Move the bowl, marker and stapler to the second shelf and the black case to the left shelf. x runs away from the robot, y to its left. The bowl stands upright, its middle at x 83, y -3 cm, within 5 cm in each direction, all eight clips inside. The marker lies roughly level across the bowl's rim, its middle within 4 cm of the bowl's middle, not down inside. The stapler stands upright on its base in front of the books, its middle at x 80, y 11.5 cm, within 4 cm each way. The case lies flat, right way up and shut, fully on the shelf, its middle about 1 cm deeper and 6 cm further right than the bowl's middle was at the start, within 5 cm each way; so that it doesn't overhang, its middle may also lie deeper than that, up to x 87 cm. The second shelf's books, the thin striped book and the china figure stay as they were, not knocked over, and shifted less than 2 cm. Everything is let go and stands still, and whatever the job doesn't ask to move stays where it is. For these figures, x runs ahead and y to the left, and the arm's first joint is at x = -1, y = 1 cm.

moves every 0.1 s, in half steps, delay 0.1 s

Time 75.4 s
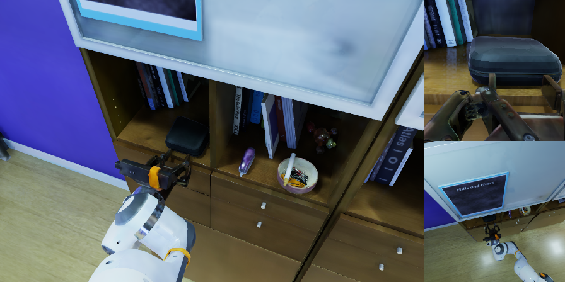C547 R470682408536508593593499464056e466620248

R470452381
R477454384
R484462394503506500500
R494472416502506499500
R501480436502508499500
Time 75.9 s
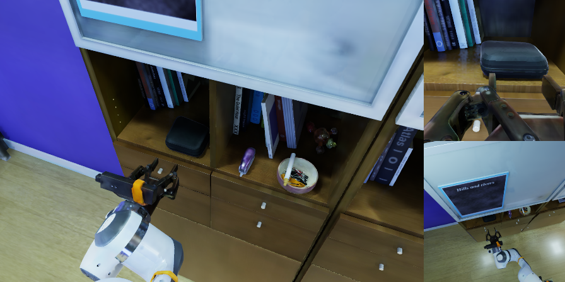C547 R463676392534508594594500466056e465612236

R508488455502508499500
R508492470502508499500
R508494480503506498500
R507492483503506498500
R507492485503506498500
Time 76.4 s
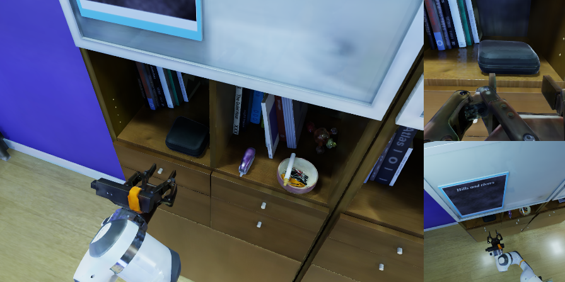C547 R463675388535509593594500465056e466610232

R505490487503506498500
R504492488
R503494490
R503498493
R503500498
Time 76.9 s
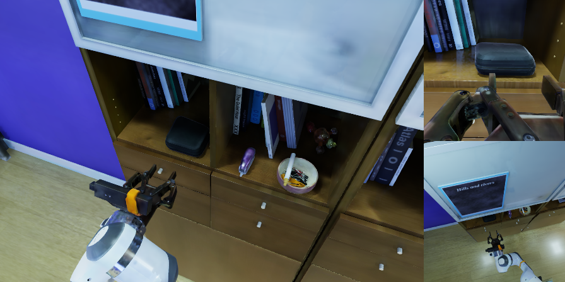C547 R464674387537507593593500463056e466610231

hold
hold
hold
hold
hold
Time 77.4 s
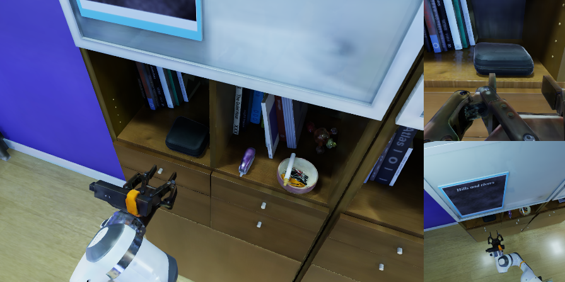C547 R464674386537507593593500463056e466609230

hold
hold
hold
hold
hold
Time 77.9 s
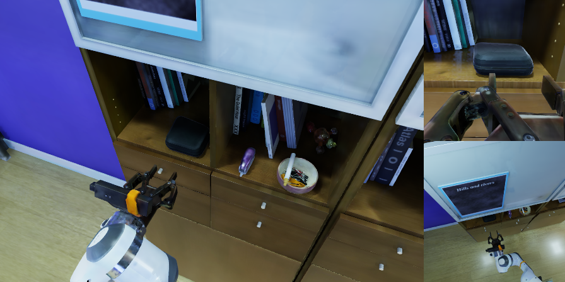C547 R464674386537507593593500463056e466609230

hold
hold
hold
hold
hold
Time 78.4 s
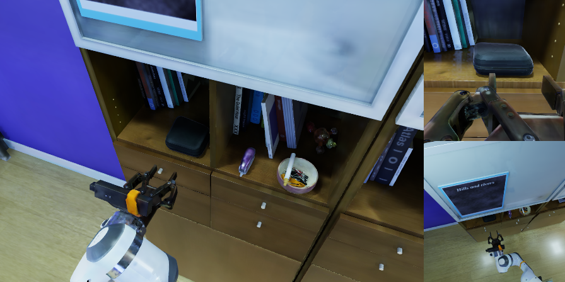C547 R464674386537507593593500463056e466609230

done
